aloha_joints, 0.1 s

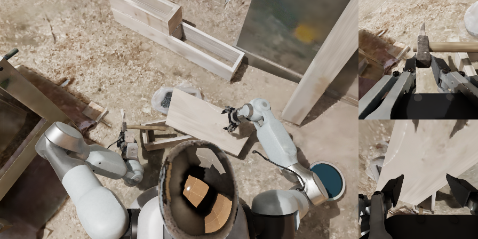R joints -43 52 4 90 149 12 71, 464 -209 230, 18 32 -93, -98 -5 -21, 71. L joints -10 -52 115 -102 -86 -34 -76, 434 286 216, 79 24 -57, 4 -94 -35, 23. Camera 4 38 1552, 34 -2 -94, -4 -100 1
[-0.166, -0.916, 2.003, -1.777, -1.502, -0.597, -1.329, 0.25, -0.745, 0.907, 0.071, 1.569, 2.599, 0.205, 1.243, 0.77]

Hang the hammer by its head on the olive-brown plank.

[-0.149, -0.828, 2.007, -1.766, -1.366, -0.613, -1.294, 0.00, -0.745, 0.907, 0.071, 1.569, 2.599, 0.205, 1.243, 0.76]
